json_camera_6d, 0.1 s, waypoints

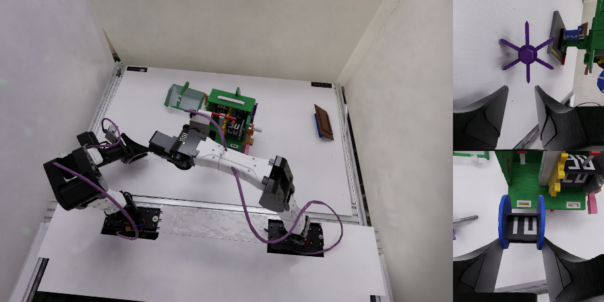R -83 -21 819, 21 -41 89, 96 24 -11, 52. L -333 0 963, 64 -35 69, 55 -42 -72, 40. Camera 922, 2 -47 -88
{"right": {"position": [-0.083, -0.021, 0.819], "rotation": [0.171, -0.879, -0.446, 0.964, 0.244, -0.111], "gripper": 0.052}, "left": {"position": [-0.333, 0.000, 0.963], "rotation": [-0.544, -0.835, 0.077, 0.545, -0.422, -0.724], "gripper": 0.040}}

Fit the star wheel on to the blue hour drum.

{"right": {"position": [-0.083, -0.021, 0.819], "rotation": [0.174, -0.878, -0.445, 0.963, 0.245, -0.108], "gripper": 0.011}, "left": {"position": [-0.340, -0.015, 0.959], "rotation": [-0.690, -0.724, -0.008, 0.486, -0.456, -0.746], "gripper": 0.040}}
